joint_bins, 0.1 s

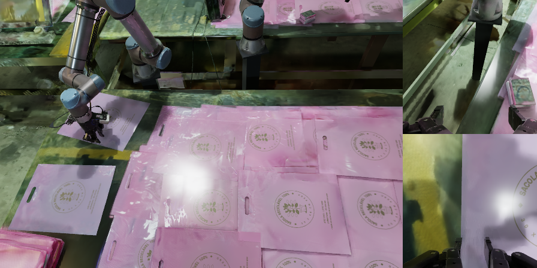R joints 44 -72 117 -135 -90 -103, 450 -600 34, 0 0 -100, -85 53 0, 32. L joints 170 -69 82 -75 -99 -16, -6 836 198, 7 -48 -87, -99 -16 0, 88. Camera 1352 -143 1147, -58 3 -82, 20 97 -11

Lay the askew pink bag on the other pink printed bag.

128 128 127 128 128 128 93 128 128 128 128 128 128 255
